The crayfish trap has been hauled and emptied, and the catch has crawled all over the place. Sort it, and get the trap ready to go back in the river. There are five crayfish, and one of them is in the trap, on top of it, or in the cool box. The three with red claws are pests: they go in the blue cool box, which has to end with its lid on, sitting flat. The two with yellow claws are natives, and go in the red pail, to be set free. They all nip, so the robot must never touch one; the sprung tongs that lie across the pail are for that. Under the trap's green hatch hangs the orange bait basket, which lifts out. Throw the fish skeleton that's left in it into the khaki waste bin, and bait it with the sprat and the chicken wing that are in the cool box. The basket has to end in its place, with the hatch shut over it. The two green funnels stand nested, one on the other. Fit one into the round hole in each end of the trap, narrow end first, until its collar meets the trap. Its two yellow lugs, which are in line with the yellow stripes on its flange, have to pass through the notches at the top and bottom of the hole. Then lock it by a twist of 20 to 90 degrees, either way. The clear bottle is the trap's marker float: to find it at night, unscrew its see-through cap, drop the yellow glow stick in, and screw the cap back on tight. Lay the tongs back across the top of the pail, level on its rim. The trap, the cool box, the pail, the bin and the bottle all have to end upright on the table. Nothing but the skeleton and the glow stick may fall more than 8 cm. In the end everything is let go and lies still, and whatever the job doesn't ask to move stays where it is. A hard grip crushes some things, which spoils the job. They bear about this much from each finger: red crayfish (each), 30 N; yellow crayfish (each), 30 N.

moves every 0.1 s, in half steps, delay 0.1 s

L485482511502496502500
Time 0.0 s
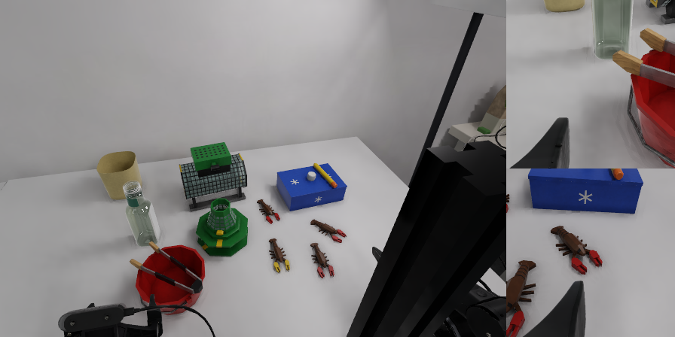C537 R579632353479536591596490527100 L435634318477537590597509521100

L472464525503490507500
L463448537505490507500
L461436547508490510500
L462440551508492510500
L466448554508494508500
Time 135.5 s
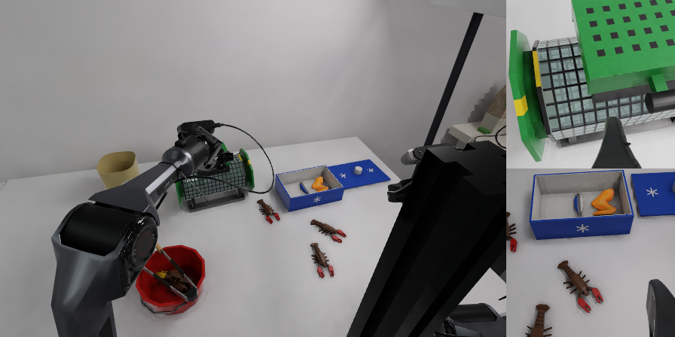C537 R576603367482560578597499524017 L465614405488571569599500517047

R502506500 L500494500
L500494500
L500496500
hold
hold
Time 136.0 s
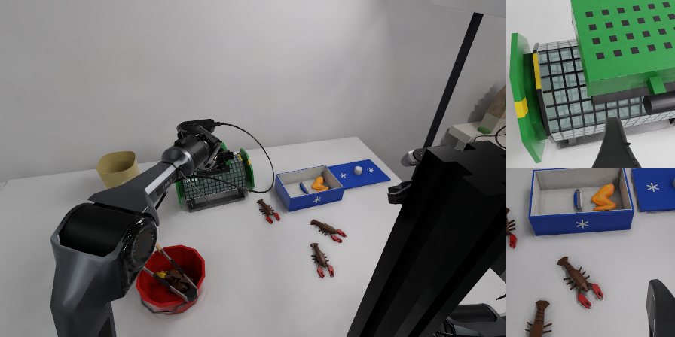C537 R576604367482561577597499524017 L465613405488571569599500517047

hold
hold
hold
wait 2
L504520517
L511538533
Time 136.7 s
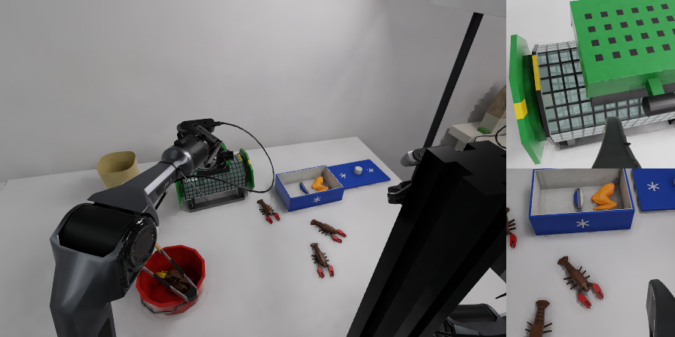C537 R576604367481561577597499524017 L465613405488571570599499517047

L515548544
L514556546
L514548540
L513542536
L507528524
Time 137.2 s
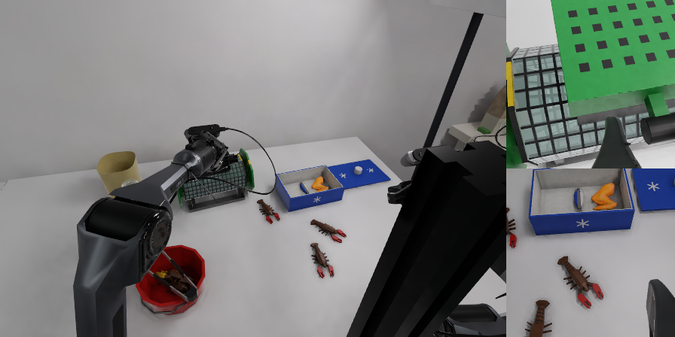C537 R576604367481561577597499524017 L468621412488571570599499517047

L505518513
L503510507
L501506504
L501506504500500502495
L501508504500500502495
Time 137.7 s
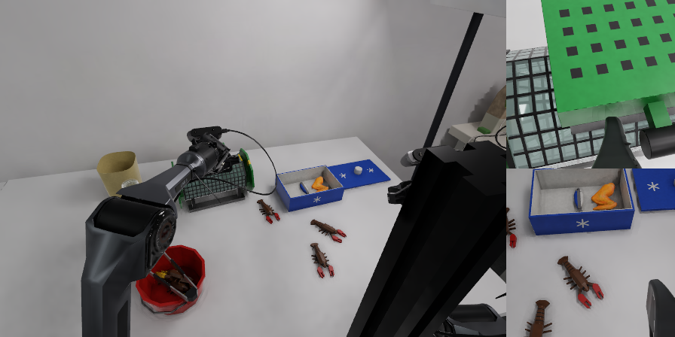C537 R576604367481561577597499524017 L468623414488570570599499517046

L502508502498500500490
L502506500498500500490
L502502500500500500490
L502502498500500500490
L502502498500500500490
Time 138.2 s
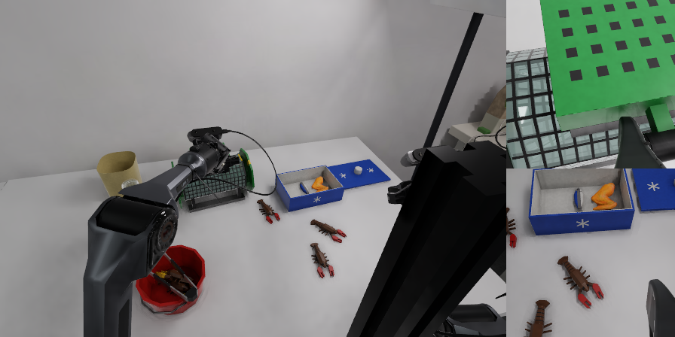C537 R576604367481561577597499524017 L468624415488570570599500517030

L500502498500500500490
L498502498500500500490
L498502498498500500495
L498502500498500500495
L498502500500500500495
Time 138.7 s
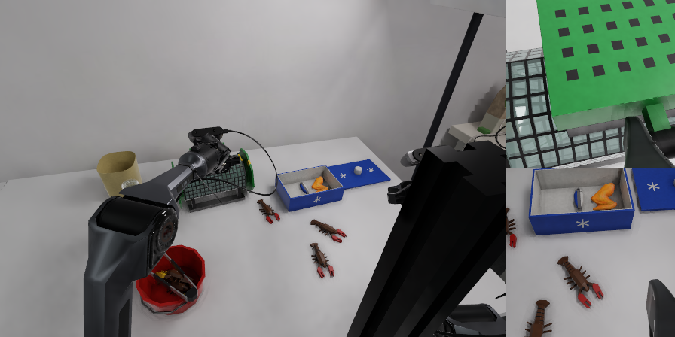C537 R576604367481561577597499524017 L469624415488570570599500517026

L498502500500500500505
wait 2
L498478502506500501500
L497454505514500503500
L493434515521500505500
L489416524528500504500
L484410535530500505500
L484406546532500505500
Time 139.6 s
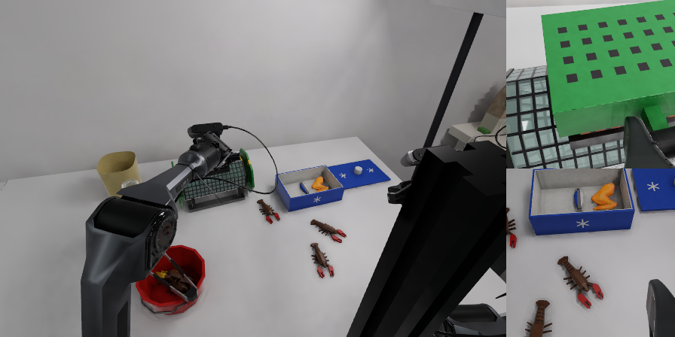C537 R576604367481561577597499524017 L468619416486566574599501517026

L481408557534500503500
L480418563534500501500
L479436567532502503500
L479446569530502503500
L479458569528500502500
